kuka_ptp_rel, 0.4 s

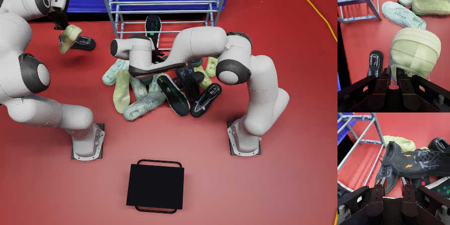R joints 47 32 24 -88 -42 83 110, 359 12 237, 30 -62 -72, -94 -30 -14, 28. L joints -8 -13 16 -128 -4 117 61, 488 498 331, 4 -12 -99, -99 10 -5, 10. Camera -317 1 1293, 32 -1 -95, -3 -100 1

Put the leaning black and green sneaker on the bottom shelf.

R: PTP_REL {A1 -0.61, A2 -4.35, A3 -3.62, A4 2.41, A5 17.22, A6 -9.05, A7 27.28}
L: GRIP(0.0)
